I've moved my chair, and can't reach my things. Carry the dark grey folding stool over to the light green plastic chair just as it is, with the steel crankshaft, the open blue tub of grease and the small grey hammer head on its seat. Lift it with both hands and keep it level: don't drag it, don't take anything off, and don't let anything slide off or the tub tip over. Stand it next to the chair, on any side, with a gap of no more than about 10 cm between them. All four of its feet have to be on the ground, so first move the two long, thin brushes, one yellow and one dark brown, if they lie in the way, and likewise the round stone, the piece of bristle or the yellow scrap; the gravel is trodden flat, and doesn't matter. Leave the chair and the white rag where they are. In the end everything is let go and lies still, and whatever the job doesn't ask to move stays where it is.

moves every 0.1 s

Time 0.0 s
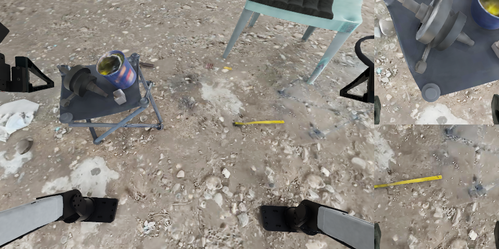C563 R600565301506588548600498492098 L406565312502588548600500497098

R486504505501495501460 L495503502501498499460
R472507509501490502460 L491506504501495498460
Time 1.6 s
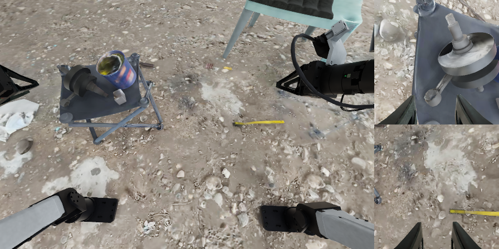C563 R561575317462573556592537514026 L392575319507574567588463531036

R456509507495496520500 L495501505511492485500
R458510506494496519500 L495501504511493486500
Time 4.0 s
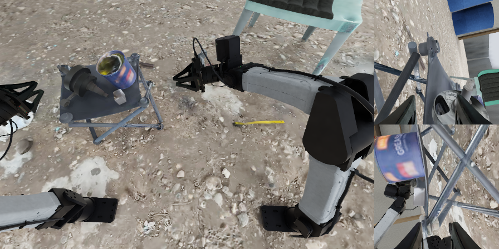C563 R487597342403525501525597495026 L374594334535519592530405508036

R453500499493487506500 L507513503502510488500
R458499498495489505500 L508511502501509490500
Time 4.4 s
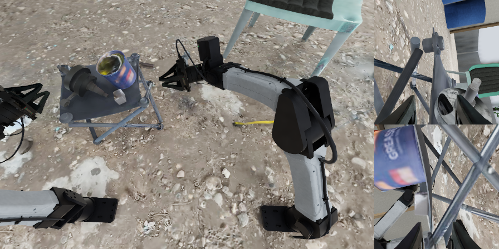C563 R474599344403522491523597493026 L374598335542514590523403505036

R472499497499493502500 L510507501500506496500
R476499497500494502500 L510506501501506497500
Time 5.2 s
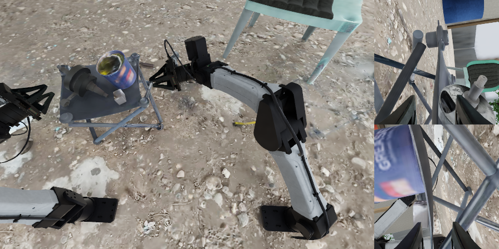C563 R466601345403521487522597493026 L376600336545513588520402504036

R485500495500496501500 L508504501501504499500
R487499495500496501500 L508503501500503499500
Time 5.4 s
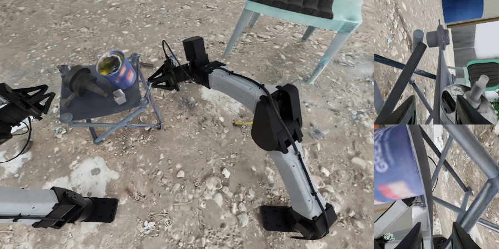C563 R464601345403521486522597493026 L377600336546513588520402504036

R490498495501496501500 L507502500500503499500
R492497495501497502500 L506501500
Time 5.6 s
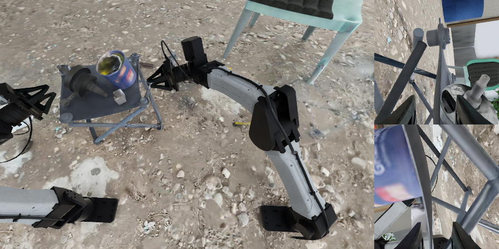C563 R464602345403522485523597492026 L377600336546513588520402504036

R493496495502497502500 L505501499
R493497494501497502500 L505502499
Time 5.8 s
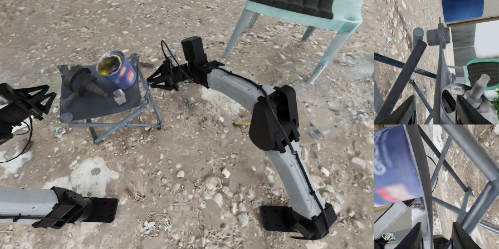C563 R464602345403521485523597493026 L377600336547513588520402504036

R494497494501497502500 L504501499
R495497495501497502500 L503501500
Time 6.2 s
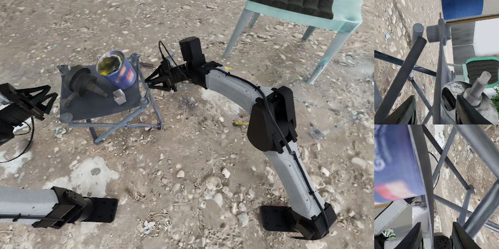C563 R462601343404520483522597494026 L378601336548513587519402504036

R500499500
hold
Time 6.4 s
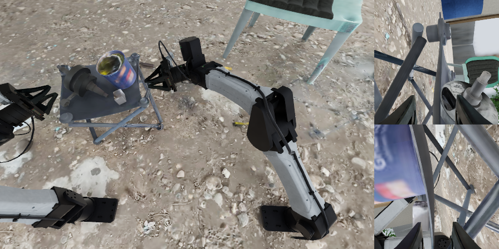C563 R462601343404520483521598494026 L378601336548512587519402504036

hold
hold
R496500498 L505500502500501500500
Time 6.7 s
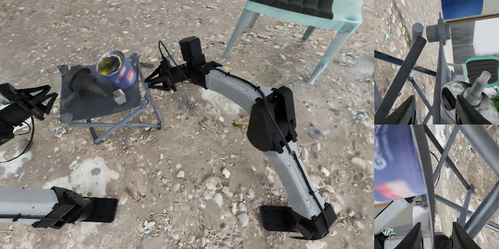C563 R462601343403520483521598495026 L379601336548512587519402503036

R492499495500500499500 L509500504500503500500
R488500492 L513500506499503500500
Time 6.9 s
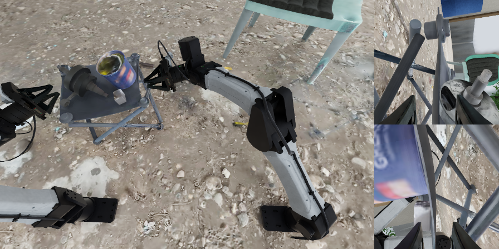C563 R461600342404519482521598495026 L381601337550512586519402503036

R486500492500501498500 L513500506499503500500
R486502494500503497500 L513501507499503500500
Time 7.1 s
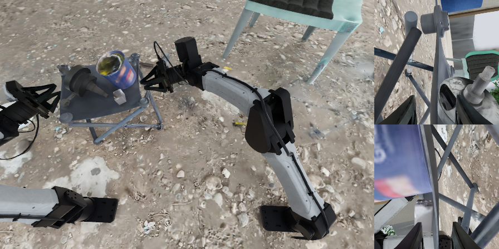C563 R458600340404520481521598496026 L383601338553512584519402502036

R486502496500505497500 L511501507
R491503500499505497500 L506501505
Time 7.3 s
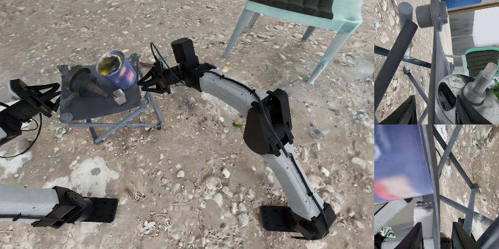C563 R456600339404521482522598496026 L386601339555512583520402501036

R492503501500505498500 L504502504498499500500
R493502502500505498500 L503503505497499500500
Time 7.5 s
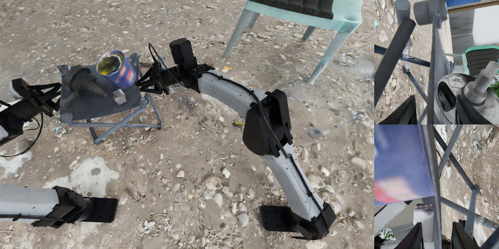C563 R454600339404521483522598496026 L387601339556513582519402502036

R492503502500505498500 L505503505
R494503502500504498500 L501501505
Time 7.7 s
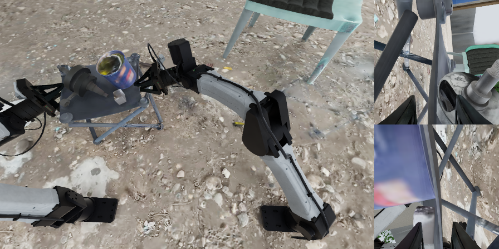C563 R453600338404521484522597495026 L389602339557513581519402503036

R494503502500505498500 L500500505499498501500
R493502502501505498500 L501501505
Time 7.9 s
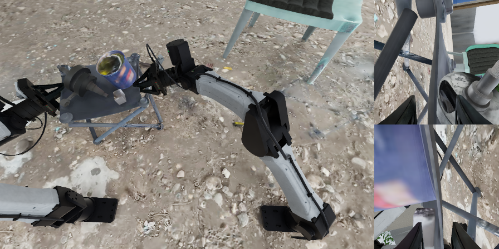C563 R452600338403522485522597496026 L389602340557514581519402503036

R492502502500505498500 L503501506499499501500
R493502501500505498500 L502501505
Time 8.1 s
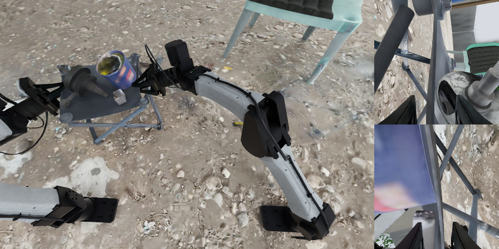C563 R451600338403522486523597495026 L391602340558514581520402503036

R496502503500504498500 L499501504
R498502504500504499500 L497501503
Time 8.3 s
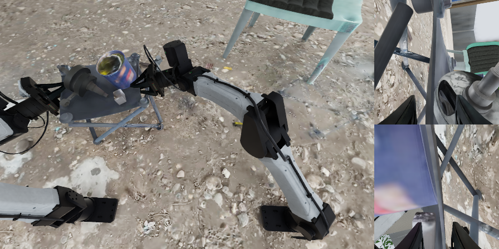C563 R450600338403522487523597495026 L391602341558514580520402503036

R500501505500503499500 L496501503499497500500
R500502504500503499500 L496501503
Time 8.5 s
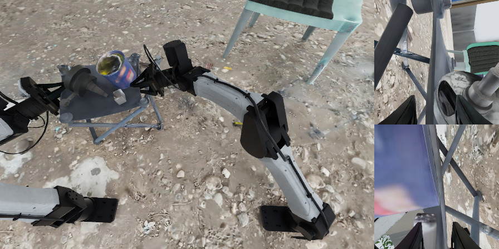C563 R450600338403522487523597495026 L391602341558514581520402503036

R501502503 L497501502498497500500
R501502503 L497501502
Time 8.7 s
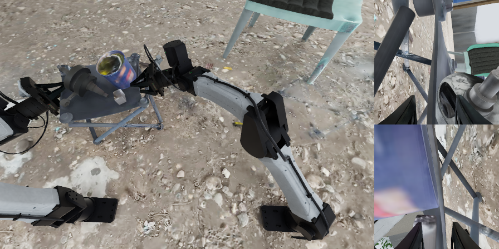C563 R450600339403523489523597495026 L391602341557515581520402504036

R501502501 L498500501
R501502500 L499498501
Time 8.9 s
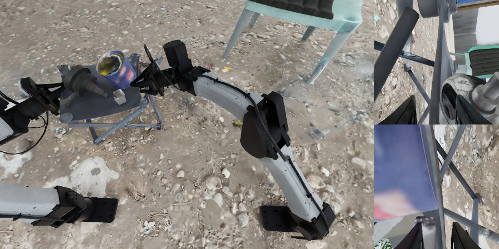C563 R450600339403523490523597495026 L390603341556515582520402505036

L499498500
R501502499 L500498500
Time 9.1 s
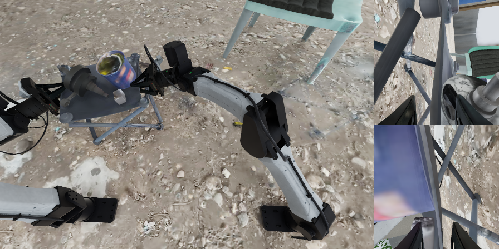C563 R450601339403523490524597495026 L390603341556515582520402505036

L500497500
R500498499 L500497500
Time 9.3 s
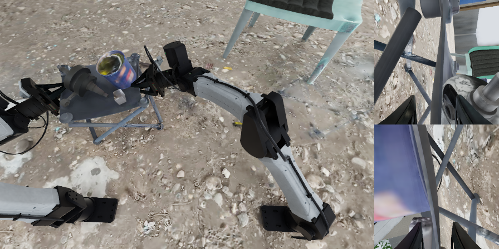C563 R450601339403524490524597494026 L390603341556516582519402506036

R500497499 L500497500
R500497500 L500497500
R500497499 L500497500
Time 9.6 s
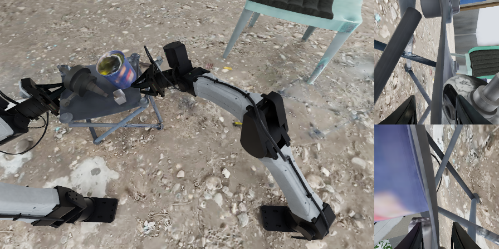C563 R450602339403524490524597494026 L390603341556516582519402506036

R500497499501500500473 L500497500501501501464
R500497500501500500474 L500497500501501501464
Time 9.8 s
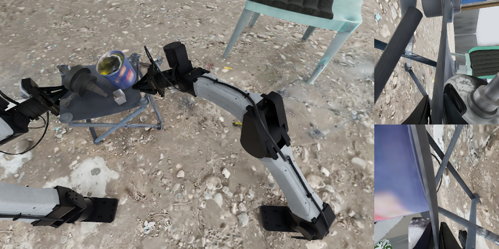C563 R450601339403523490524597494005 L390603341556516582520402505010

R500496500501500500493 L500496501502501501488
R500497500 L499498501500500499494
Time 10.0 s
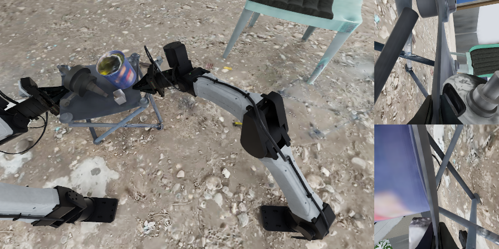C563 R450601339403523490524597494004 L390603341556516581522402504007

R500497500 L499498500500500498494
R500497500 L500498501500500498494
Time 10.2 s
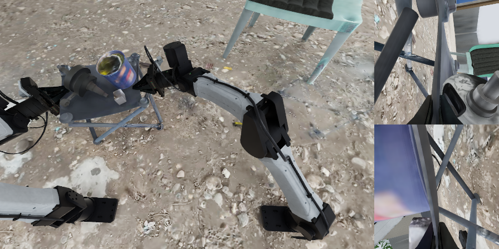C563 R450601339403523490524597494004 L390603341556516581522402504007

R500487500503499502496 L497489503502500500494
R500477501505499504496 L495480506505501502494
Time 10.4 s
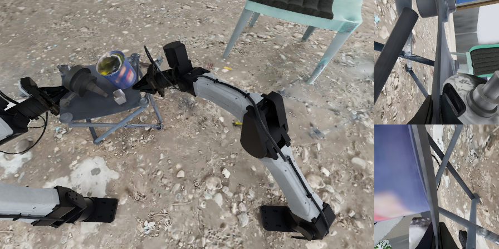C563 R450601339403524490524597494004 L390603341556516581522402504007

R500468501506499506496 L493471508508501504494
R501458501508499507496 L491462510510501506494
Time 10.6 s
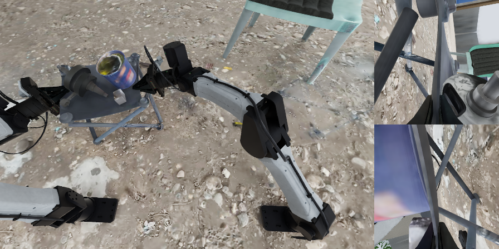C563 R450601339403524490524597494004 L390603341556516581522402504007

R501459501508499507496 L491463510510501506494
R501460501508499507496 L491463510510501506494
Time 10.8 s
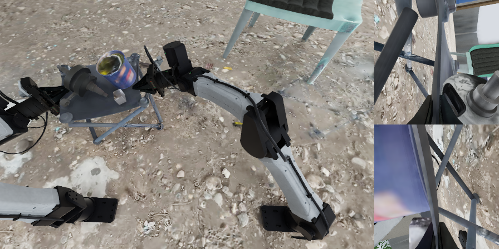C563 R450601339403524490525597494004 L390603341556516581522402504007

R501460501508499507496 L492463509510501506494
R501460501508499507496 L492463509510502506494
R501460501508499507496 L492463510510502506494
R501460501508499507496 L493464510510502506494
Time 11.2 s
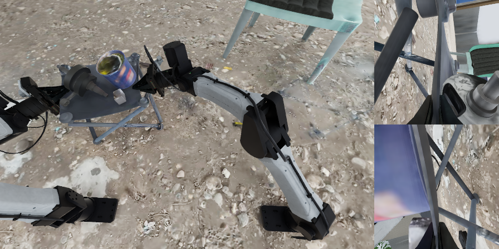C563 R450601339403524490525597494004 L390603341556516581522402504007

R501461501508499507496 L493464509510502506494
R501462500507498507496 L493464509510502506494
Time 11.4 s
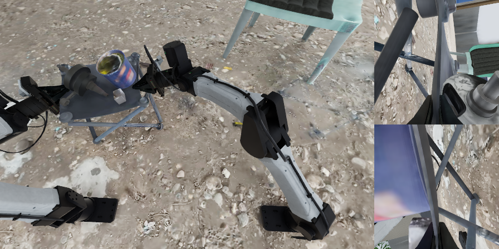C563 R450601339403524491525597494004 L390602342556516581522402504007

R501463500507498507496 L494466507509502506494
R501465498506498506496 L494467505509502505494
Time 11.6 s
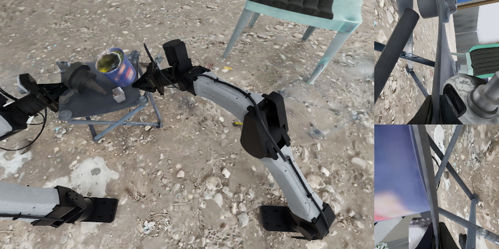C563 R450600340403524492524597496004 L390601343556515581523403503007

R501469496505497506496 L495472501508501505494
R501474494504496505496 L496478499507501504494
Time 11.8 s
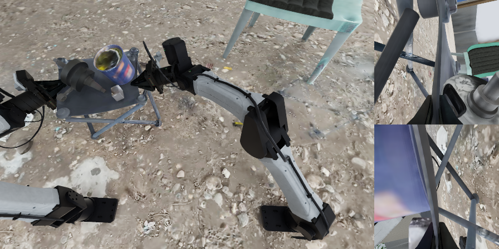C563 R449598341403523494523597498004 L390599345557514581524403500007

R502477492502495504496 L497483497505501503494
R502479492501495504496 L498485497504500503494
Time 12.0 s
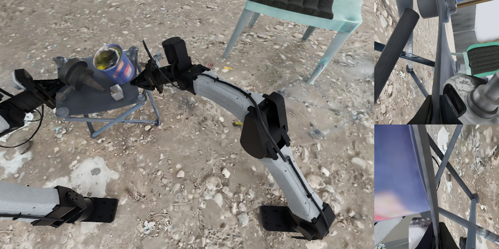C563 R449597341403523494523597499004 L390597345557513581524403499007

R502480492501495504496 L498487497504500502494
R502483492501495503496 L499489497503500502494
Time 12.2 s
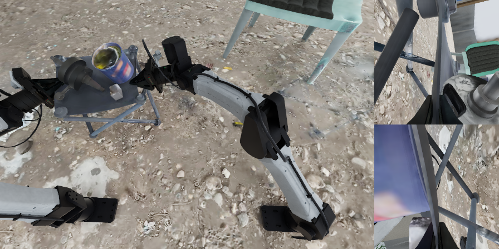C563 R449596340403522493522598500004 L389596345557512581525403497007

R502485493500496502496 L499493498
R503487494500497502496 L499496499
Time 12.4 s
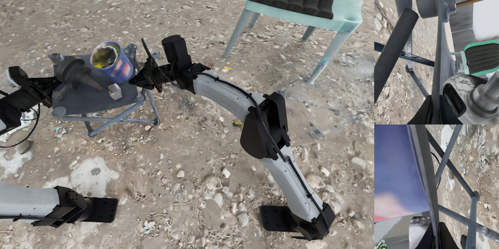C563 R449595340402521492521598501004 L389594344557511581525403495007

R503490495
R502493497 L499502501
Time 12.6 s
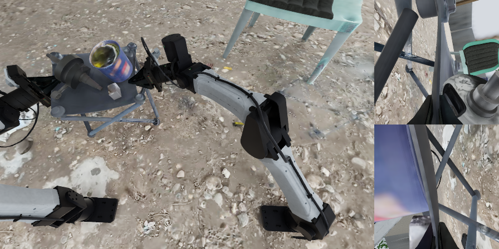C563 R449594339402520491520598501004 L389593344558511581526403494007

R502495498 L498505501
R502497498 L498506501
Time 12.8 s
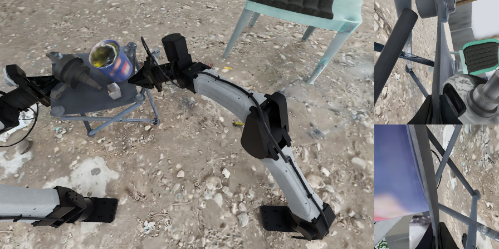C563 R449594339402520491520598501004 L389593344558510581526404494007

R502497498 L498506501
R502497498 L498506501
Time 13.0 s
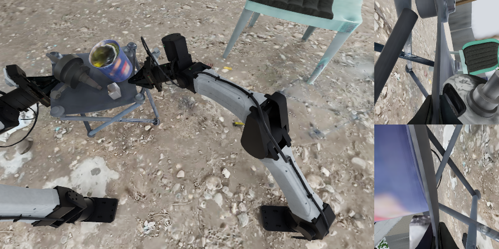C563 R449594339402520491520598501004 L390593344558511581525403494007

R502498498 L498506502
R501498499 L498505502
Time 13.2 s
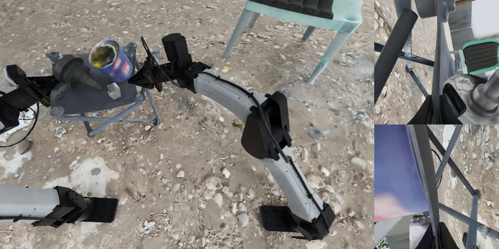C563 R449593339402520491520598501004 L390593344558511581525403494007

R501498499 L498505502
R501498499 L498505502
L498505502
R511506503498501499496 L505503505
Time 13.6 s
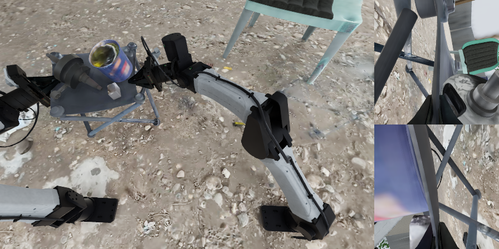C563 R449593339402520491520598500004 L390593344559510580525403494007

R521514507496502497496 L512501507499499501494
R532512510495503497496 L523496512499500501494
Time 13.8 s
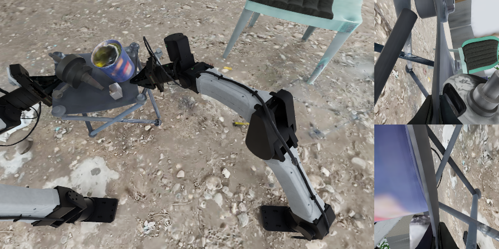C563 R452593338403521492521598499004 L393593344560511579525403494006

R539511512495504497496 L530490516499500501494
R542511514496505497496 L534484518
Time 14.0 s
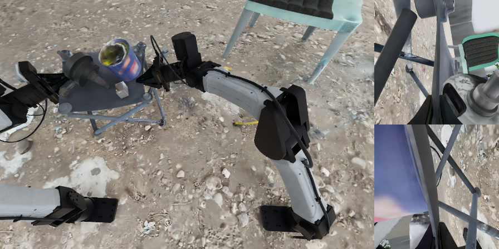C563 R458592339403521493521598497004 L399592347562512577525403495006

R542512515496505497496 L534480519500499501494
R538514514496505497496 L529478518
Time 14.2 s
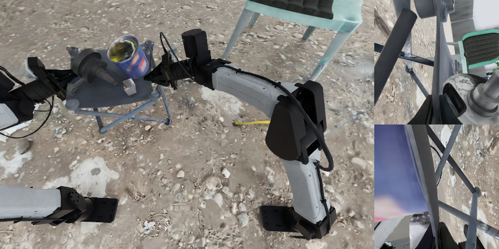C563 R465590340402521494521598495004 L406591349564513576524403496006

R537517514496505496496 L529480519501498501494
R538520515496506496496 L531480520502499500494
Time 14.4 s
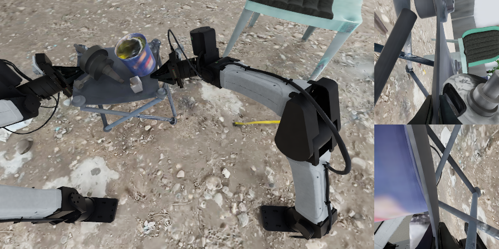C563 R470589341402521496521597493004 L412590351565514574524403497006

R536521515496506496496 L529481520
R537524515496506495496 L530482522502498500494
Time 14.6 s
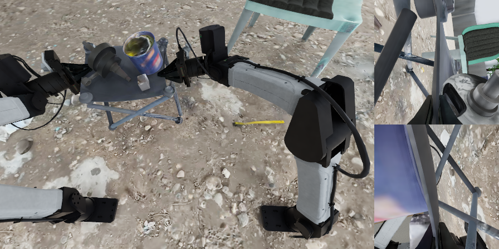C563 R475589341402521497522597492004 L416589352566515573524403498006

R537525516496506495496 L531484524501498499494
R536527515495506495496 L530486524501498499494
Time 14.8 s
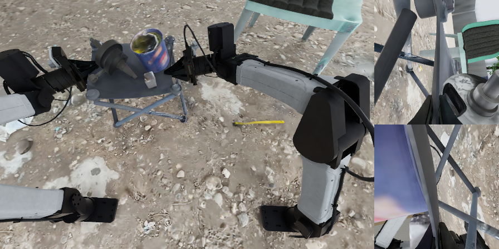C563 R482587343402521499521597491004 L424587355568515572524403497006

R536531515495507494496 L532487525501499498494
R537535515493507494496 L533489526
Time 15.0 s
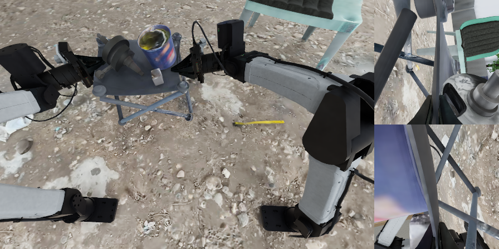C563 R488585343402521501521597491004 L430585357569515571524403496006

R535539516492507494496 L531492527500499497494
R536542517492507494496 L533492528501499497494
